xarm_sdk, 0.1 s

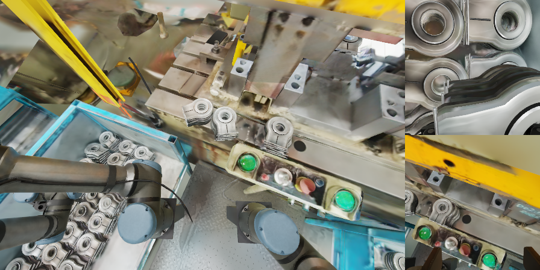R 154 -448 1013, 47 1 -88, 2 -100 0, 87. L 109 754 172, 9 26 -96, 32 91 27, 69. Camera 71 2 1055, 41 3 -91, 4 -100 -2
right.set_servo_cartesian([153.7, -447.6, 1013.4, 180.0, -27.9, 1.3])
right.set_gripper_position(848)
left.set_servo_cartesian([109.5, 754.2, 172.3, 164.2, 0.1, 160.5])
left.set_gripper_position(668)

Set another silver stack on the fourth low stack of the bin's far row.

right.set_gripper_position(849)
left.set_servo_cartesian([113.0, 763.3, 158.2, 164.1, 0.0, 160.6])
left.set_gripper_position(278)
